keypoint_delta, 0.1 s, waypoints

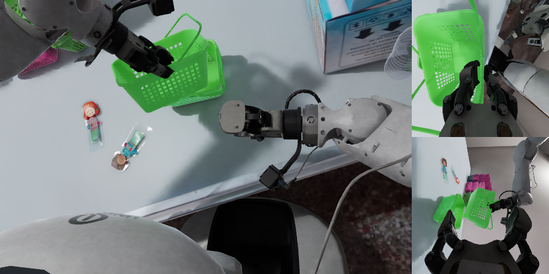R -158 630 163, -100 -1 6, 1 -100 0, 119. L -270 587 276, 42 89 -20, 50 -41 -76, 9. Camera 878, -29 93 21, 95 30 0

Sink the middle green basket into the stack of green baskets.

R500500500500504499499495499 L496512489486514530500500523
